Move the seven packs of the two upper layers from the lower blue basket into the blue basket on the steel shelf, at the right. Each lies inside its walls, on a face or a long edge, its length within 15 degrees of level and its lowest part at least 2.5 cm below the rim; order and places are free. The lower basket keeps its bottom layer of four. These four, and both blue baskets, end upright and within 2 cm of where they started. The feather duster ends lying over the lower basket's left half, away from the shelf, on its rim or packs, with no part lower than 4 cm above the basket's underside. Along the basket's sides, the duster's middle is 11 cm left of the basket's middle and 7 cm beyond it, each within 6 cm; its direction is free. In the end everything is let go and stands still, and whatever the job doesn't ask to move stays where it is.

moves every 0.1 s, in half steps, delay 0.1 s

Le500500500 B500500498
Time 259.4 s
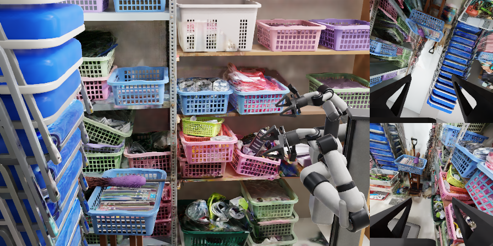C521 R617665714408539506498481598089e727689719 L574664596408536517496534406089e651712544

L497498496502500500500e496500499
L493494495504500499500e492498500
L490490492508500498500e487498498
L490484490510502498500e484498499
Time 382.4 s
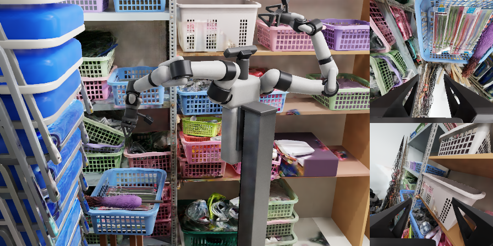C521 R593546730415480549553469579089e665627684 L431689678480598506497505400054e495595625

L497546476e484510502
L498562463
L506582448493500496500
L499552466494502498500
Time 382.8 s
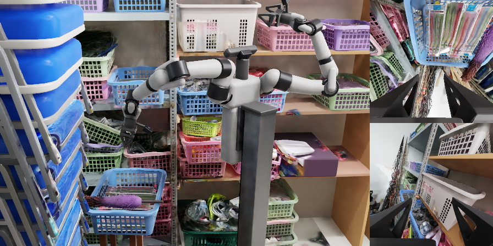C521 R593546730415480549553469579089e665627684 L430700672480598505497504400054e491596627

L496546478497502501492
L495556472497502501492
L496570459494502498495
L502552468494502498500
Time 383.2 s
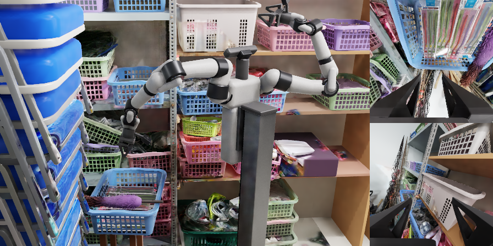C521 R593546730415480549553469579089e665627684 L428710667480598504496504400046e487598631

L499548473e479518510
L496558471e473524515
L504576452494500498500
L510558456493502496500
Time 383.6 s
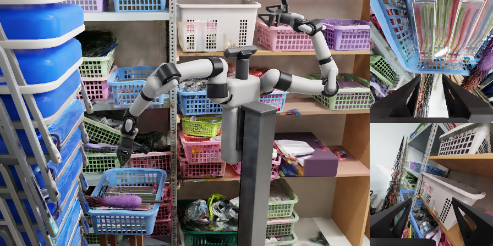C521 R593546730415480550553469579089e665627684 L427720662480598503495502400046e482602635

L496548481496502499494
L489552491499502502494
L494558487
L498550489
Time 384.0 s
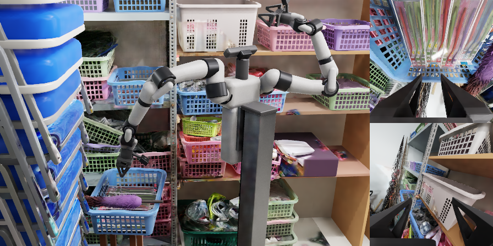C521 R593546730415480550553469579089e665627684 L426730658480598502494501400041e477608640

L496534492
L497526498
L494524498
L493522500
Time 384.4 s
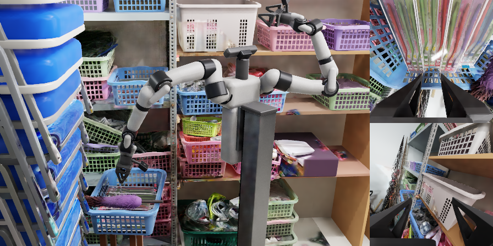C521 R593546730415480550553469579089e665627684 L424736657480598502493501400041e474612644

L497520501
L497516501
L496516499
L496516499
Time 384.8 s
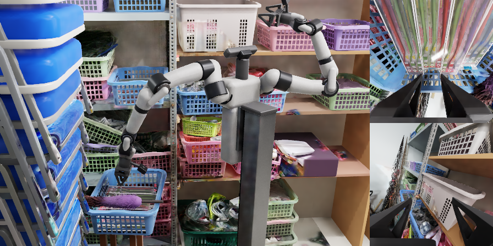C521 R593546730415480550553469579089e665627684 L423739658480598502493500400041e473615646

L498514499
L500508500
L500504500
hold
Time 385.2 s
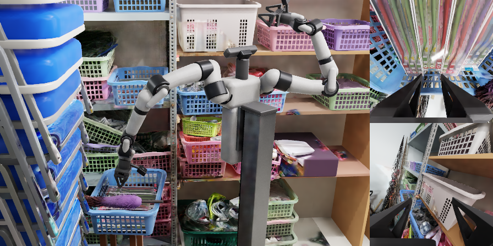C521 R593546730415480550553469579089e665627684 L423740658480598502493500400041e471618648

hold
L474518499499500504500
L448534499501500510500
L462530499500502507500
L472534498499502504493
L453538498499502509493
